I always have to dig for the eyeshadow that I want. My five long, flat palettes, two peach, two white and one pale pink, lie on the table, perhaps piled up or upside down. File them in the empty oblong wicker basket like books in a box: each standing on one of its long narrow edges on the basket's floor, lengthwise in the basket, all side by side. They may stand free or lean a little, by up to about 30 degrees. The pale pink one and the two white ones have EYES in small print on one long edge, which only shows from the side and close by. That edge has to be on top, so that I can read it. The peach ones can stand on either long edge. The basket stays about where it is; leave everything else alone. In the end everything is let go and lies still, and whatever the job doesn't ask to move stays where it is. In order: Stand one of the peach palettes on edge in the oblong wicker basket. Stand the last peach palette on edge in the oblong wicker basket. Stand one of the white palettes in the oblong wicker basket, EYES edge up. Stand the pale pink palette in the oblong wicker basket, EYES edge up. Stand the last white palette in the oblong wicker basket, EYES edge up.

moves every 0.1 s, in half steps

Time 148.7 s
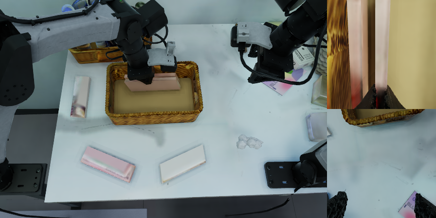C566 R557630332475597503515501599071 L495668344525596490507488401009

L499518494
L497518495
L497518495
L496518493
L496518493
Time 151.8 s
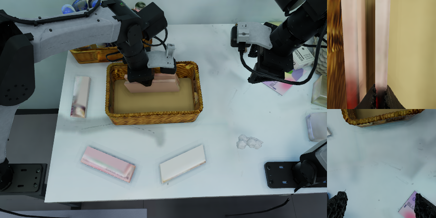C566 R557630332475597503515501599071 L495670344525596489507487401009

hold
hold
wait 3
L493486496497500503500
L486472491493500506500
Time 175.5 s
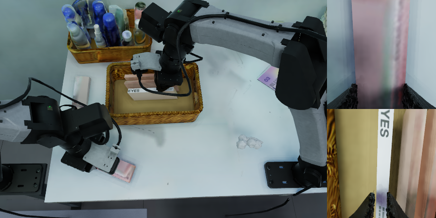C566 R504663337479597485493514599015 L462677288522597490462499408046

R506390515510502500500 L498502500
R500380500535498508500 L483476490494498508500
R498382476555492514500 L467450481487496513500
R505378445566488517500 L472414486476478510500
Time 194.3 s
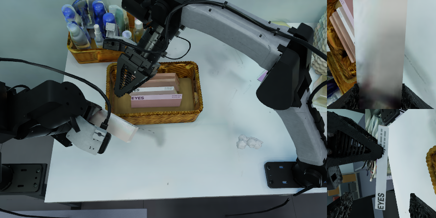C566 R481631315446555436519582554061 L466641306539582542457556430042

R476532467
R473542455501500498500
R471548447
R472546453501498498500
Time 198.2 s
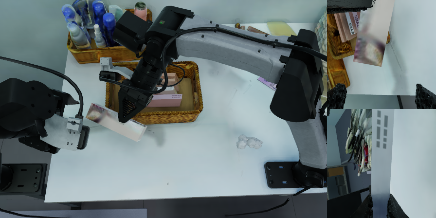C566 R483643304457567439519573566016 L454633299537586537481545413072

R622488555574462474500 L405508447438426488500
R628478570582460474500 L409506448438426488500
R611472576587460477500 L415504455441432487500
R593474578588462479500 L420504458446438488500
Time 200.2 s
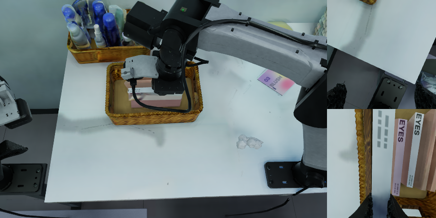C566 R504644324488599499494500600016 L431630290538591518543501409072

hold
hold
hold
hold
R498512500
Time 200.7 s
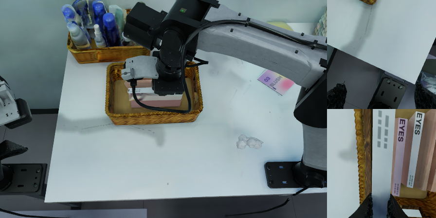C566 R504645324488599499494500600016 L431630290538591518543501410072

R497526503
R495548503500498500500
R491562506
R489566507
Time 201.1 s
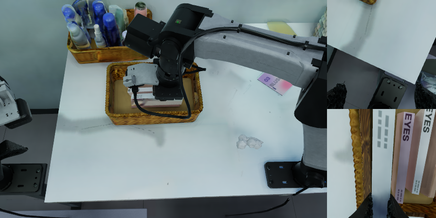C566 R505653323490600498494501600016 L431630290538591518543501410072

R487564507
R485560508503498505500
R486556510503498505500
R483548508503498505500
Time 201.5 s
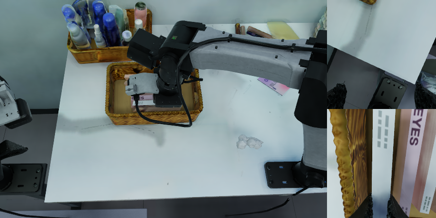C566 R505662324490599498494501600016 L431630290538591518543501410072

R485544508
R489540507
R493538504
R495538503
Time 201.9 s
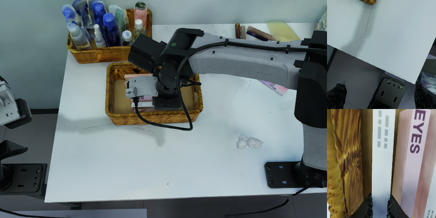C566 R504666324487599500494499600016 L431630290538591518543501410072

R497536503
R496532501
R498528500
R500524500
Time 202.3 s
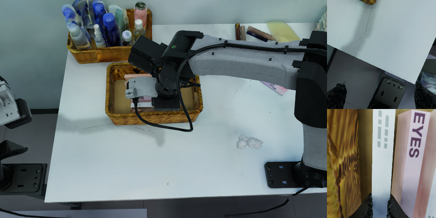C566 R503667325486599501494499600016 L431630290538591518543501410072

R502524500497498495500
R502526500497498495500
R502524500497500495500
R502524500497500495500
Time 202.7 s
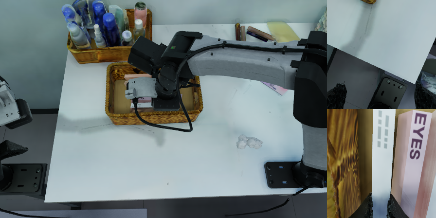C566 R503668325487599500494499600016 L431630290537591518543501410072

R502518500
R502510500
hold
hold
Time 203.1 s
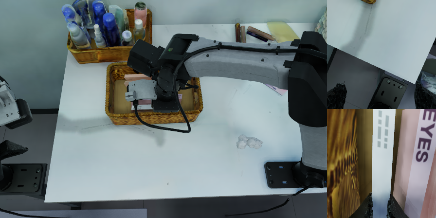C566 R504670324489599499494500600016 L431630290537591518543501410072

hold
R500502500
R500506500
R500504500500500500514
R500504500
R500504500
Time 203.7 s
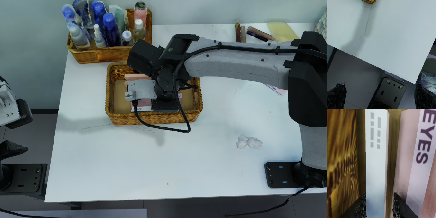C566 R503670325488599500494500600028 L431630290537591518543501410072

R502506500500500500491
R502504500500500500491
R504504499500500498495
R504502499
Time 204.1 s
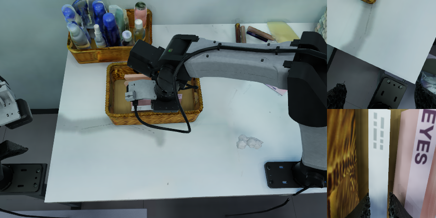C566 R503671325488599500494500600020 L431630290537591518543501410072

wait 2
R509488496497500497500
R517474492496500493500
R518456489496500491500
R520436489496500491500
R515404492497500495500
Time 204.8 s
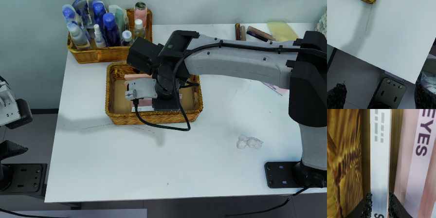C566 R504667324491600498493501600020 L431630290537591518543501410072

R515382492
R513360493501500506500
R515348494505500513500
R524358490508500515500
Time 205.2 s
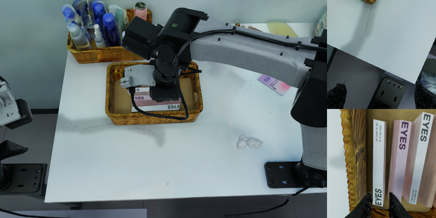C566 R503652324487599499493500600020 L431630290537591518543501410072

R526358490508500517500
R524380490508502515530
R523402492505502511530
R521432493503502505516
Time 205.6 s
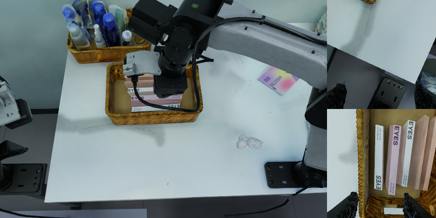C566 R504640324482598502493496600049 L431630290537591518543501410072

R519450495
R517456494
R514456497
R512456497501502506500
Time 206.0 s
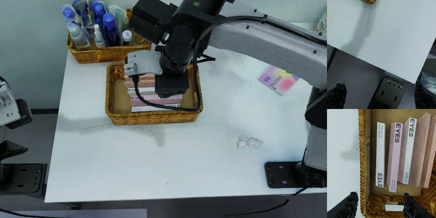C566 R505639323483598502493497600049 L431630290537591518543501410072

R512456497502502508500
R510460498502502508500
R507470496
R504484499
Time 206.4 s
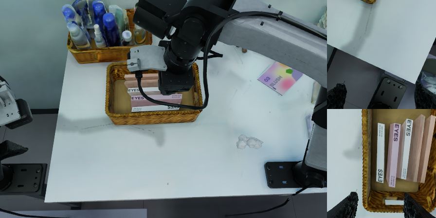C566 R506634323480598503493496600049 L431630290537591518543501410072

hold
R498506500
R498506500
R498506500
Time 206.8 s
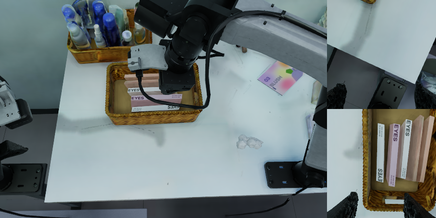C566 R506633323479598503493495600049 L431630290537591518543501410072

R498506500
R498506500
R498506500
R498506500
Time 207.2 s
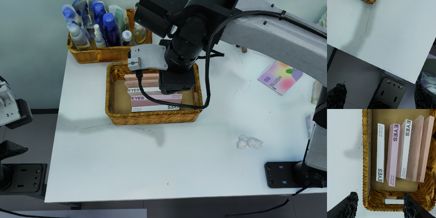C566 R506633323479598503493495600049 L431630290537591518543501410072

R498506500
R498506500
R498506500
R500506500
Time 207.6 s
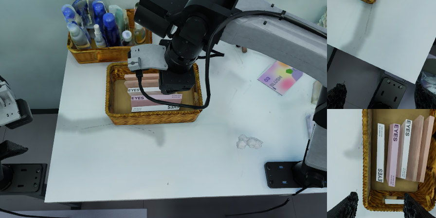C566 R506633323479598503493495600049 L431630290537591518543501410072

R500506500
R500506500
R500506500
R500504500
R500506500
R500504500
R500504500
R500504500
R500504500
R500504500
R500504500
R500504500
R500504498
R500504498
done
